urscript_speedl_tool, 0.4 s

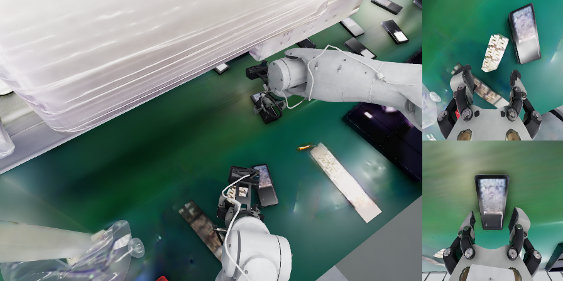R 196 739 449, -6 98 16, 92 -1 38, 79. L 73 668 103, -1 88 48, 99 8 -13, 77. Camera 753, 0 92 40, 100 0 0

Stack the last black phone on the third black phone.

speedl(in_tool([0.000, 0.000, 0.000, 0.00, 0.00, 0.00]), a=5) # right
rq_move(91) # right
speedl(in_tool([-0.089, -0.068, -0.028, -0.16, -0.17, 0.24]), a=5) # left
rq_move(89) # left
